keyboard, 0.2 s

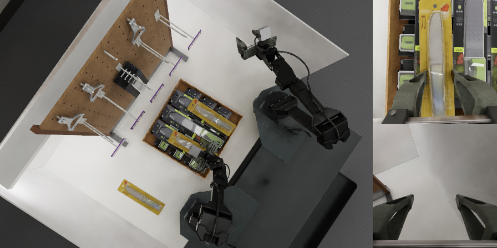R 249 1164 421, -41 56 72, 89 9 44, 69. L 63 1352 -57, -36 90 26, 48 -6 87, 43. Camera 1436, 0 100 5, 100 0 0

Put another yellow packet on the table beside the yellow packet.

L> a1 s1 x43
